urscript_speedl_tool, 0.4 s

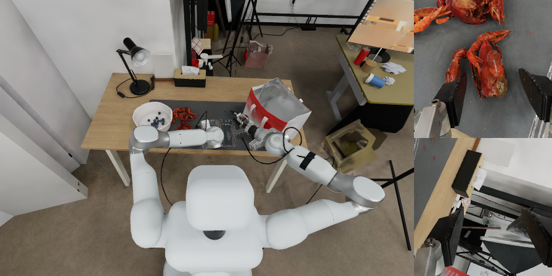R 158 885 739, -54 25 80, -34 -94 6, 59. L -53 1124 754, -36 81 46, 90 17 40, 51. Camera 1151, 2 83 56, 100 -2 0

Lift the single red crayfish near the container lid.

speedl(in_tool([0.000, 0.000, 0.000, 0.00, 0.00, 0.00]), a=5) # right
rq_move(104) # right
speedl(in_tool([-0.002, 0.003, 0.001, -0.01, 0.00, 0.00]), a=5) # left
rq_move(255) # left
